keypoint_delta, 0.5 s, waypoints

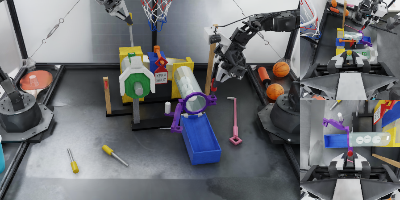R 203 539 836, -44 90 -6, -13 0 99, 17. L -68 389 974, 65 76 -7, 13 -21 -97, 17. Camera 729, 0 59 81, 100 0 0

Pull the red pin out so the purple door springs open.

R500500500498500517502500483 L500500500498503516502496484
